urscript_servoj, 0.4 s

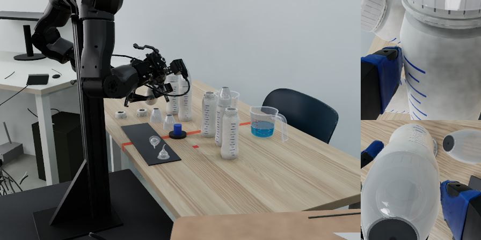R joints -5 13 -28 104 61 -11 -44, 237 57 168, 39 77 -50, 16 -59 -79, 42. L joints 23 -38 36 100 32 23 7, 239 108 135, 90 -31 -31, -43 -45 -78, 47. Camera -270 -1127 508, 42 84 -34, 90 -45 0
servoj([-0.0878, 0.2229, -0.4812, 1.8156, 1.0596, -0.1900, -0.7738]) # right
rq_move(138) # right
servoj([0.3932, -0.6688, 0.6301, 1.7425, 0.5589, 0.4050, 0.1228]) # left
rq_move(124) # left

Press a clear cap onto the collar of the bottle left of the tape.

servoj([-0.0897, 0.2003, -0.4956, 1.7875, 1.0437, -0.1900, -0.7546]) # right
rq_move(186) # right
servoj([0.3905, -0.6716, 0.6343, 1.7277, 0.5507, 0.4217, 0.0777]) # left
rq_move(177) # left
